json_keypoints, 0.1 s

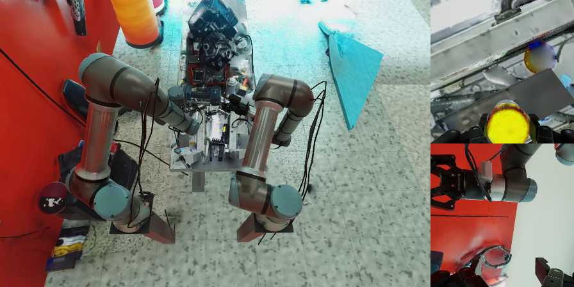R 616 -85 226, 25 90 36, -10 -35 93, 72. L 527 131 68, 0 0 -100, -91 42 0, 53. Camera -189 -34 1203, 47 -2 -88, -1 -100 2
{"right": {"points": [585.6, -192.3, 182.1, 620.4, -68.5, 182.7, 611.5, -100.8, 268.5]}, "left": {"points": [527.2, 131.5, 188.5, 493.7, 146.7, 68.5, 560.5, 116.0, 68.5]}}

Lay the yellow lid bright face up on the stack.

{"right": {"points": [585.7, -192.3, 182.0, 620.4, -68.7, 183.1, 611.6, -100.7, 268.2]}, "left": {"points": [527.3, 131.3, 185.7, 512.0, 138.1, 65.7, 542.6, 124.1, 65.7]}}
